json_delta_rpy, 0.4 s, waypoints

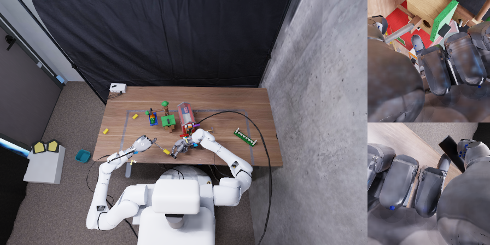R 317 67 94, -83 39 -40, -52 -27 81, 14, tips -53 -151 231, -51 -173 231, -28 -145 135, -6 -146 132, 13 -153 122. L 391 215 195, 62 -12 -78, 59 -58 56, 38, tips -72 143 218, -72 191 219, -37 152 123, -16 154 122, 3 162 113. Camera -103 -32 1455, 46 2 -89, 1 -100 -2

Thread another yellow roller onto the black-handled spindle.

{"right": {"position": {"x": 0.2, "y": -0.2, "z": -0.3}, "rotation": {"roll": -0.1, "pitch": 0.0, "yaw": 0.1}, "grip": 0.00, "thumb": {"thumb_x": -0.1, "thumb_y": 0.1, "thumb_z": 0.1}}, "left": {"position": {"x": 13.5, "y": 25.7, "z": 16.7}, "rotation": {"roll": -0.1, "pitch": 0.1, "yaw": 0.1}, "grip": 0.43, "thumb": {"thumb_x": 0.4, "thumb_y": 0.9, "thumb_z": -0.2}, "ring": {"ring_x": -0.1, "ring_y": 0.1, "ring_z": -0.1}}}
